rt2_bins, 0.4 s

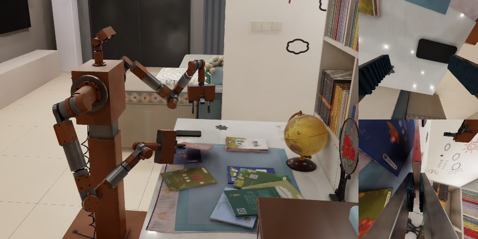R 403 -23 110, 61 73 -29, 8 32 95, 6. L 469 411 153, 1 0 -100, -97 -26 -1, 88. Base. Head 0 52. Camera 587 -1723 877, -11 93 -34, 99 12 0

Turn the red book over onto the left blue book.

0 97 170 128 118 124 158 255 128 128 128 128 128 128 1 128 128 129 128 128
